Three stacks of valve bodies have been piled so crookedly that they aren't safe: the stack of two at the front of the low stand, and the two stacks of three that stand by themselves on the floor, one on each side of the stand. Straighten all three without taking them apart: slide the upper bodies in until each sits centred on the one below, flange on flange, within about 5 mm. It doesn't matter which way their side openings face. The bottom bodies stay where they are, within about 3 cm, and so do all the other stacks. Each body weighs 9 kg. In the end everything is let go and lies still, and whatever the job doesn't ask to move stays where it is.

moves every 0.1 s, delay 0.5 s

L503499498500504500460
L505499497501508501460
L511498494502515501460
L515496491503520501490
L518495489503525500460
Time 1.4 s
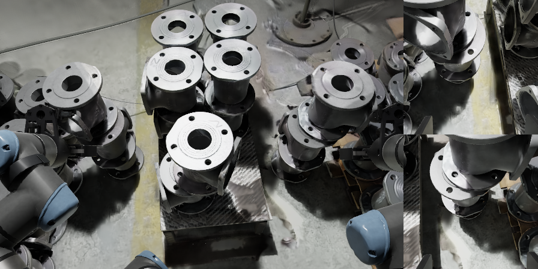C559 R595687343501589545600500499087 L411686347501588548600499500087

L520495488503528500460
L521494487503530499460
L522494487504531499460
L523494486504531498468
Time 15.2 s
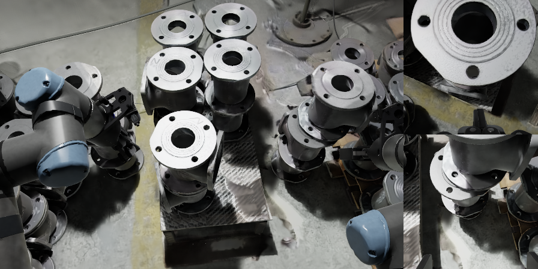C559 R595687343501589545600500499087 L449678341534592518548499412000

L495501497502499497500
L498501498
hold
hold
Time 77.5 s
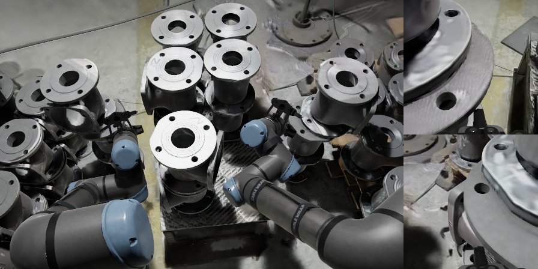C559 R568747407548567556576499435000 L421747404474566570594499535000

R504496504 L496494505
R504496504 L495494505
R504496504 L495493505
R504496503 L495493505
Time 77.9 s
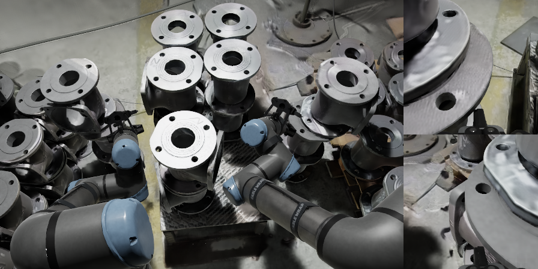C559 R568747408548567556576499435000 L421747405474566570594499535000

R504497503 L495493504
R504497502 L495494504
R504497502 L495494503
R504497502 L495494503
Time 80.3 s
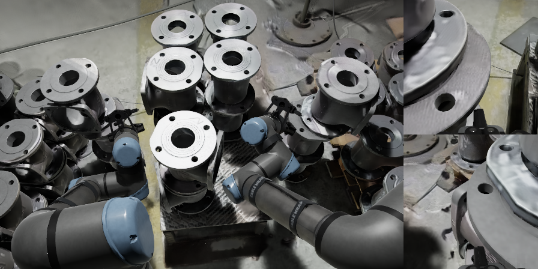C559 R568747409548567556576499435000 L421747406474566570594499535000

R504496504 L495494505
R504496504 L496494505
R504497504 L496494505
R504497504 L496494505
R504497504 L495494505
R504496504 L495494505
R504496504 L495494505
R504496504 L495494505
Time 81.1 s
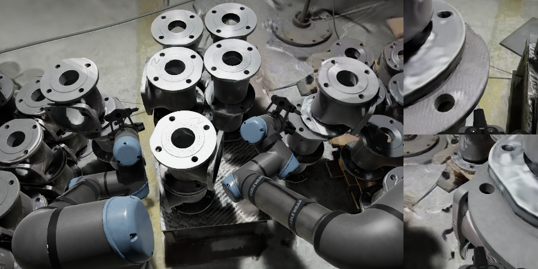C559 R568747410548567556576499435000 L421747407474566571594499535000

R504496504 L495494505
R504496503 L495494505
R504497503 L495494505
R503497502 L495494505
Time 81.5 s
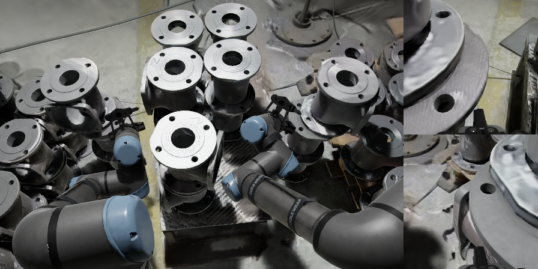C559 R568747411548567556576499435000 L422747407474566571594499535000

R503498502 L495494505
R502498501 L495494505
R502498501 L495494505
R502498501 L495494505
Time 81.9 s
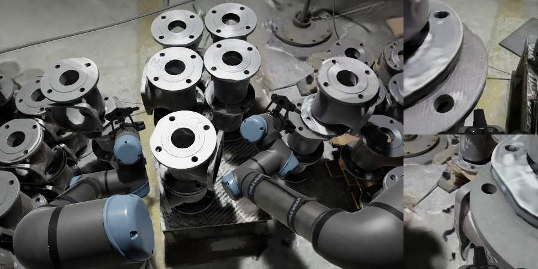C559 R568747411548567556576499435000 L422747408474566571594499535000

R501499501 L495494505
L495494505
R501499501 L495494505
R501499501 L495494505
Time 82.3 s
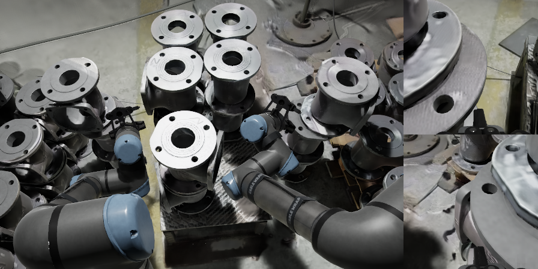C559 R568747411548567556576500435000 L422747408474566571594499535000

R501499501 L494494505
R500499501 L494494505
R500499501 L494494505
R500499501 L494494505
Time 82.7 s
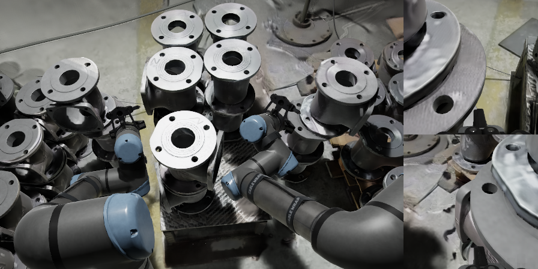C559 R567747411548567556576500435000 L422747409474566571594499535000

R501499501 L495494505
R501499501 L495494505
R501499501 L495494505
R500500500 L494494505
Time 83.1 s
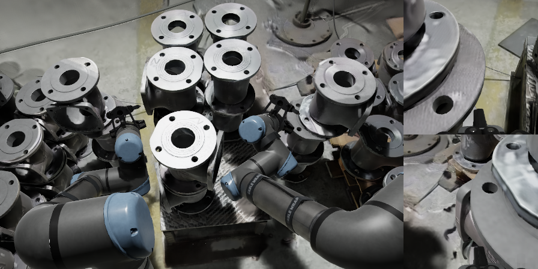C559 R567748411548567556576500435000 L422747410474566571594499535000

R499499500 L494494505
R498499500 L494493505
R497499500 L494494505
R497500500 L494494505
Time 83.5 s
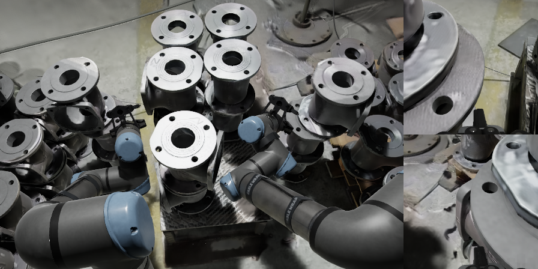C559 R566748411548567556576500435000 L422747410474566571594499535000

R497500501 L494494505
R496500501 L494494504
R497500501 L494494504
R498500501 L494494504
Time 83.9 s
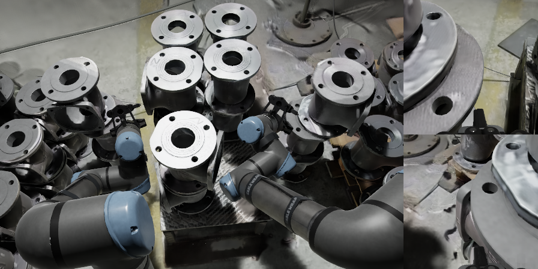C559 R566748411549567556576500435000 L422747411474566571594499535000

L495494505
L495494505
L495494504
L494494504
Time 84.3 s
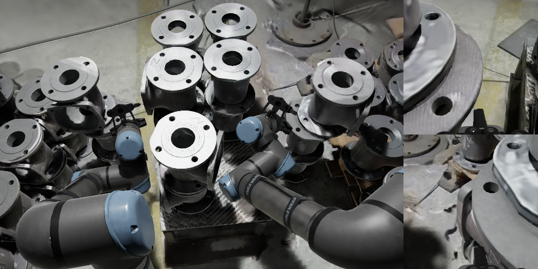C559 R566748412549567556576500435000 L422747411474566571594499535000

L494494503
L494493503
L494493503
L494493503
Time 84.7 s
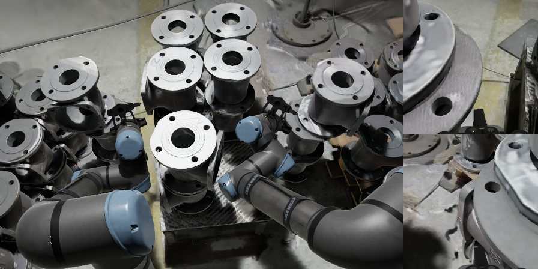C559 R565748412549567556576500435000 L422747412474566571594499535000

L494493503
L494494502
L494494502
L494494502
L494494502
L494494502
L494493502
R500500497 L494494502
R501500495 L495494502
R502500495 L495495502
R504499495 L496495502
R505498497 L496496501
R505498499 L496496501
R505497500 L496496501
R505497500 L496496501
R505497500 L496496501
R505497500 L497497501
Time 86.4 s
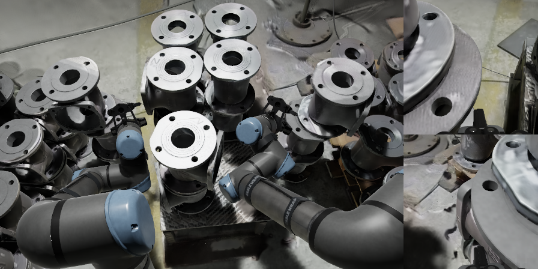C559 R565748411549567556576500435000 L423747412474566570594499535000

R505496500 L497497501
R505496500 L497498501
R506496500 L497497501
R506495500 L497498500
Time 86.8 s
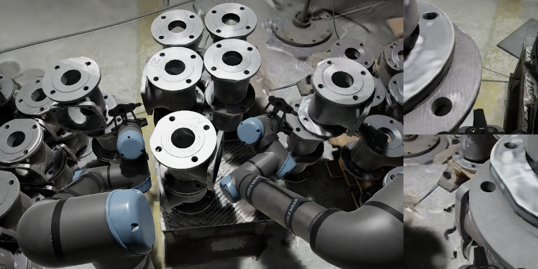C559 R566748411549567556576500435000 L423747412474566571594499535000

R507495500 L497498500
R507495500 L498499500
R507494500
R507494500 L499500500
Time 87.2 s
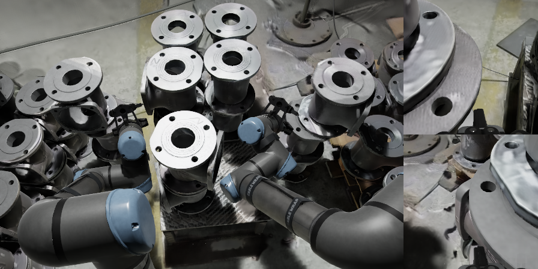C559 R566748411548567556576500435000 L424748412474566571594499535000

R507494500 L499501500
R507495500 L500501499
R507495500 L501501499
R507495500 L502501499
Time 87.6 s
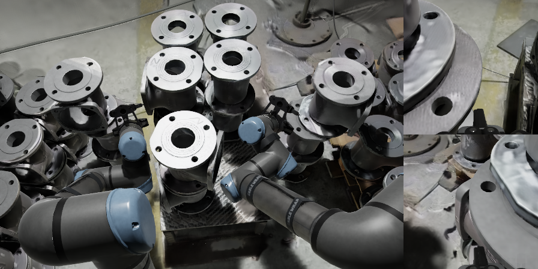C559 R566748411548567556576500435000 L424748412473565571593499535000

R507495500 L504501499
R507495500 L504501499
R506495500 L504501496
R506496501 L503501493500502500500
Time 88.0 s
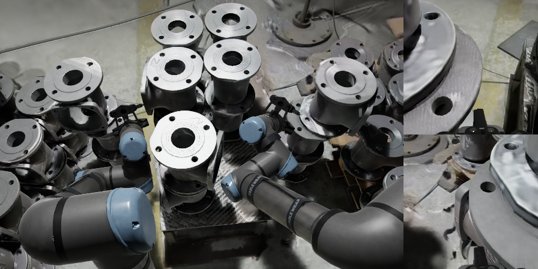C559 R567747411548567556576500435000 L424748412473565571593500536000

R505496501 L501502488500504500500
R505496501 L500501483500506500500
R505496501 L499500481500506500500
R505496501 L497500479500507500500
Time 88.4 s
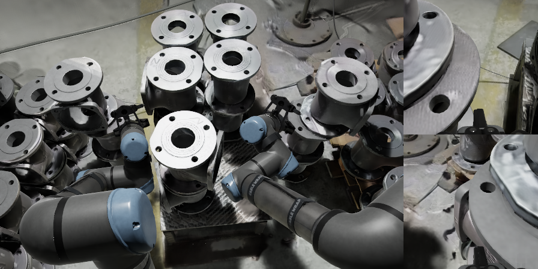C559 R568747411548567556576500435000 L425748412473565571593500536000

R505496501 L495500478500507500500
R505496501 L494500477500508500500
R505496501 L493501477500508500500
R505496502 L493501477500508500500
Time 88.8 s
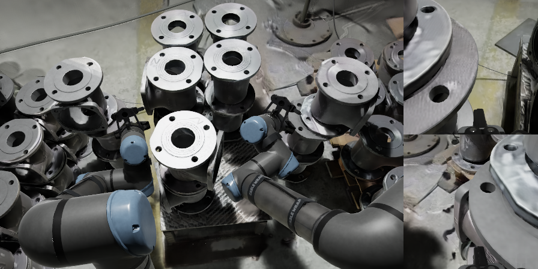C559 R568747411548567556576500435000 L426749409475565572594500534000

R504496502 L494501481500506500500
R504497502 L492500481500506500500
R504497502 L491500481500506500500
R504497501 L490500480500507500500
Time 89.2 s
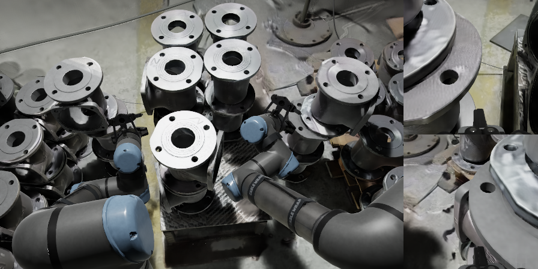C559 R568746411548567556576500435000 L425749404479565573596499528000

R504497501 L489500479500507501500
R504497501 L489501478500507501500
R504497502 L488501478500507500500
R504497502 L490501481500506500500
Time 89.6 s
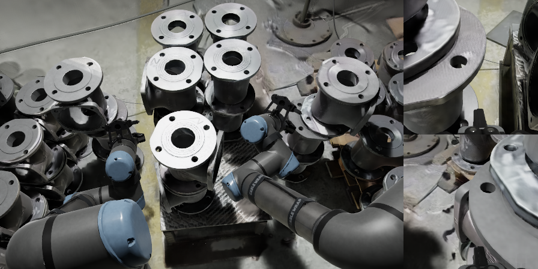C559 R568746411548567556576500435000 L424749399484565574598499522000

R504497502 L488500482500506500500
R504497502 L487500483500506500500
R504497502 L485501483500506500500
R504497502 L484501482500506500500
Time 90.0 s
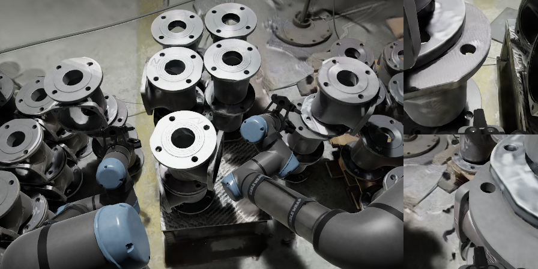C559 R568746411548567556576500435000 L422750394488565575599500516000

R504497502 L483501482500506500500
R504497502 L483501482499506500500
R504497501 L485500485499505500500
R504497501 L484500486499505500500
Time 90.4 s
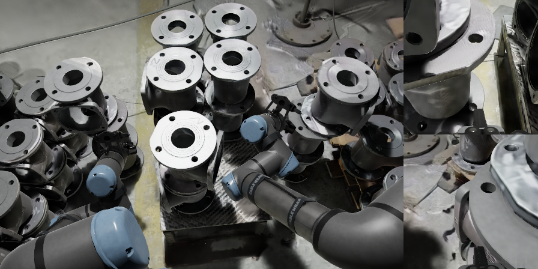C559 R568746411548567556576500435000 L419750389492565575599499510000

R504497501 L483500487500505500500
R504497502 L481500487500505500500
R504497502 L480500487500505500500
R504497502 L479500487500505500500
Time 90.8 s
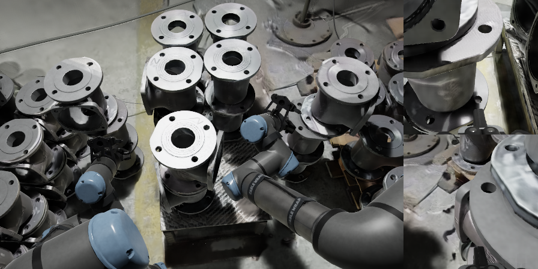C559 R568746411548567556576500435000 L415750384496566575600499505000

R505497502 L479500487500505500500
R505497502 L482500489500504501500
R505496502 L481500489500504501500
R504497502 L481500489500504501500
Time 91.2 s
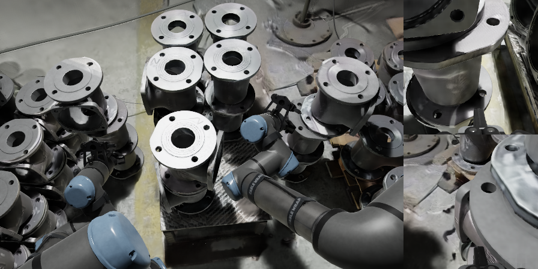C559 R568746411548567556576500435000 L412750382499566575600499502000

R504497502 L479500489500505500500
R504497502 L478500489500505500500
R504497502 L478500489500505500500
R504497502 L478500489500505500500
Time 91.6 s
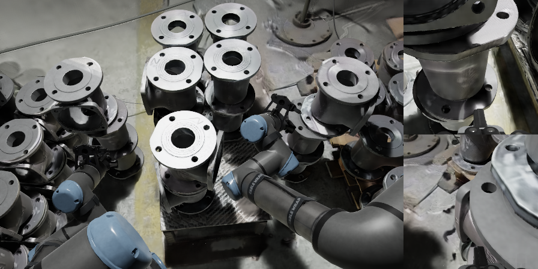C559 R568746411548567556576500435000 L407750378502566575600499498000

R504496502 L481500490500504500500
R504496502 L481500490499504500500
R504496502 L482500491500503500500
R504496502 L482499492500503500500
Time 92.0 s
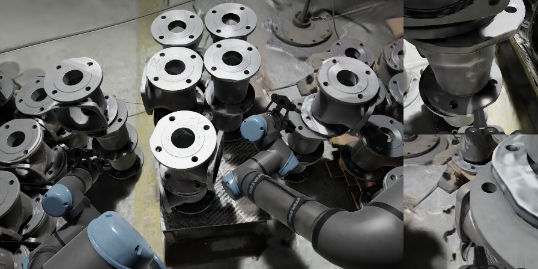C559 R568746412548567556576500435000 L402750376505566575600500494000

R504496502 L483499492500503500500
R504497502 L484499493500503500500
R504497502 L485499493500503501500
R505497501 L487499494
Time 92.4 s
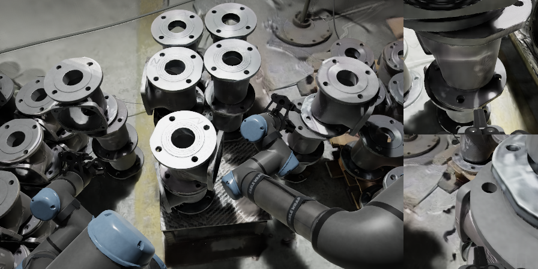C559 R568746412548567556576500435000 L398751373508566574599499490000

R505497501 L488499494500503501500
R505497501 L489499495
R504497501 L491499496
R504497501 L492499497
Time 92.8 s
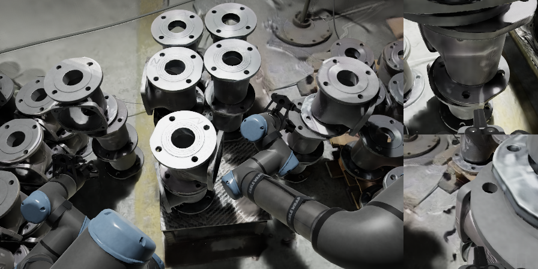C559 R568746412548567556576500435000 L394751371510567574599499487000

R504497501 L492499497
R504497502 L493499497500501500500
R504497502 L493499497
R504497502 L493499497
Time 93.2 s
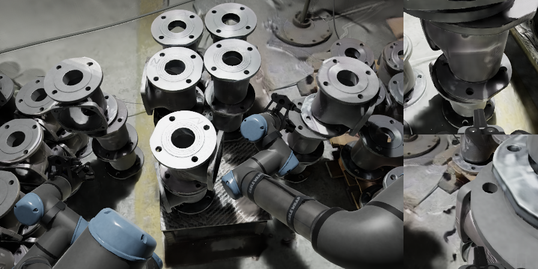C559 R568746412548567556576500435000 L392751369511567574599500485000

R504497502 L493499498500501500500
R505497502 L494499498
R504497502 L494499498
R504496501 L495499498500501500500
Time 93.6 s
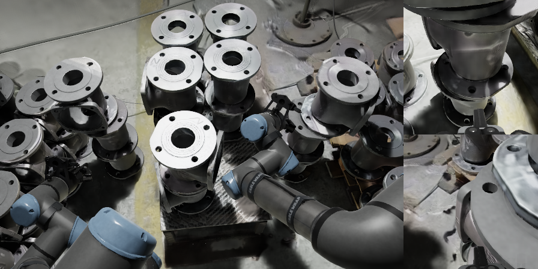C559 R568746412548567556576500435000 L390751369512567573599500484000

R504496501 L495499498
R504496501 L495499498
R504496501 L495499498500501500500
R504496501 L495499498
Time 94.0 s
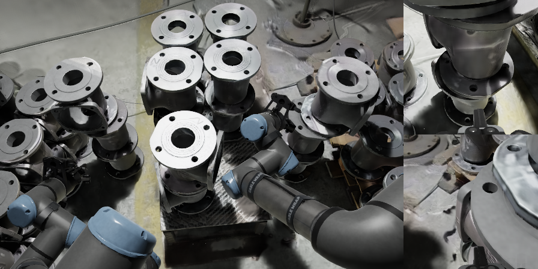C559 R568746412548567556576500435000 L389751368513567573599499483000

R504496502 L495499499
R504496502 L496499499
R504496503 L497499500
R505496503 L497499500
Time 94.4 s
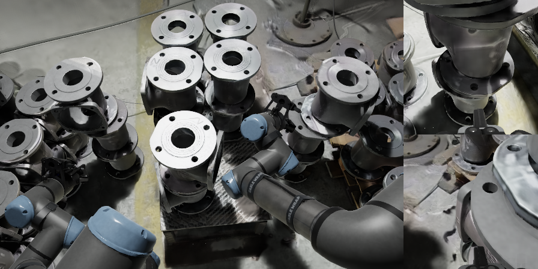C559 R568747412548567556576500435000 L388751367513567573598499483000

R505496504 L498499500
R505497503 L498499500
R504497503
R504497502
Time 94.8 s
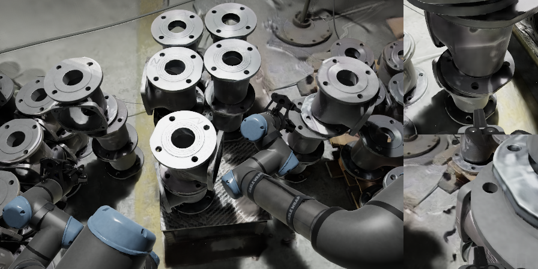C559 R568747412548567556576500435000 L387751367514567573598499482000

R504496502
R504496502
R504496502
R504496502
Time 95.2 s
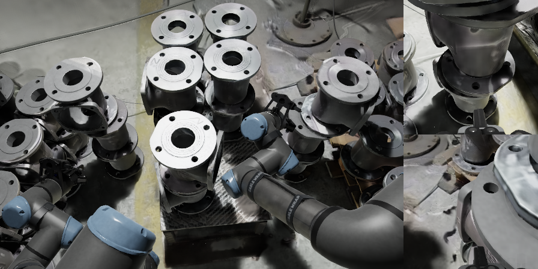C559 R568746413548567556576500435000 L387750367514567573598499482000

R504496501
R504496501
R504496501
R504496501
R504496501
R504496501
R504496501
R504496501
R503497501 L502500506
R503497501 L503499513
R502498501 L505499522
R502498501 L506498530501499500500
R501498501 L507498536
R501498501 L508497539
R501499501 L508497541502499500500
R501499501 L509497542
R501499501 L508498541502498500500
R501499501 L508498539
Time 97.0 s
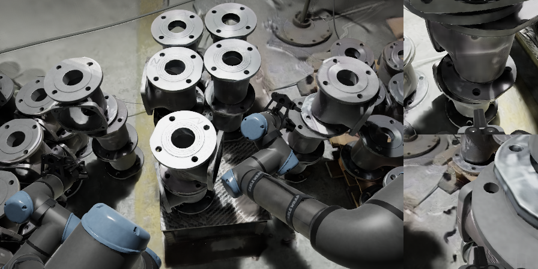C559 R568747413548567556576500435000 L388750371514567573598499482000

R501499501 L507498533
R501499501 L506498528
R501500501 L504499522
R502500501 L503499517
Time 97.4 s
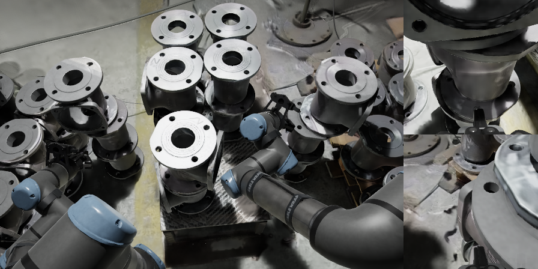C559 R568747413548567556576500435000 L389749381513566574599500483000

R501500501 L502500512
L501500507
R500500501 L501500504
R500500501 L500501502
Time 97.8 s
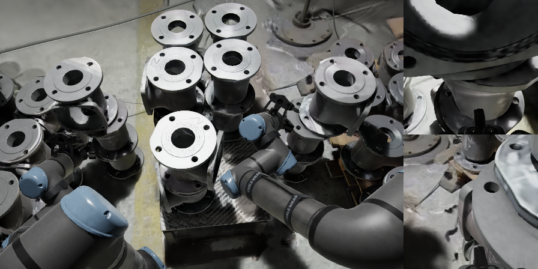C559 R567747413548567556576500435000 L391749389512565575599500484000

R498500501
R496500501
R495500497500499500500
R495500493
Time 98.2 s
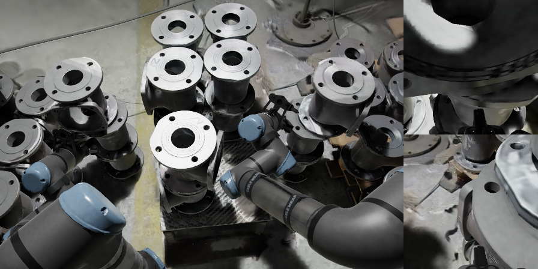C559 R566748413548567556576500435000 L391748393512565575599500484000

R493501482500495500500
R493502471500493500500
R495502458500487500500
R498503447500481500500
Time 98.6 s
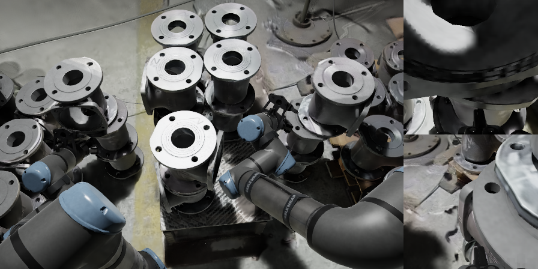C559 R566748413549567556576500435000 L391748393512565575599500485000

R504503442500476500500
R509503440500472500500
R513503440500470500500
R516503440500469500500
